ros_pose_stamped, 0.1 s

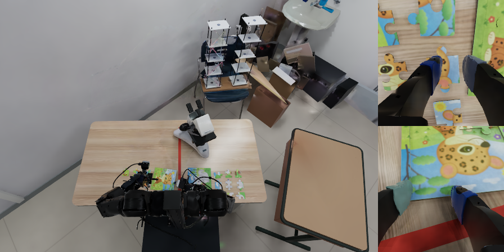R 179 41 15, 25 84 -49, 96 -28 1, 40. L 232 205 47, 35 -3 -94, -11 -99 -1, 21. Camera -155 -47 1329, 51 -1 -86, 0 -100 1
right_pose: {position: {x: 0.1788, y: 0.0407, z: 0.0150}, orientation: {x: -0.688, y: -0.521, z: -0.407, w: 0.301}}
right_gripper: {position: 0.0398}
left_pose: {position: {x: 0.2321, y: 0.2052, z: 0.0472}, orientation: {x: 0.982, y: -0.056, z: 0.178, w: 0.004}}
left_gripper: {position: 0.0209}

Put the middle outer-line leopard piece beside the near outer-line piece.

right_pose: {position: {x: 0.1674, y: 0.0227, z: -0.0059}, orientation: {x: -0.703, y: -0.539, z: -0.371, w: 0.278}}
right_gripper: {position: 0.0400}
left_pose: {position: {x: 0.2192, y: 0.1766, z: 0.0442}, orientation: {x: 0.982, y: -0.063, z: 0.177, w: 0.012}}
left_gripper: {position: 0.0206}
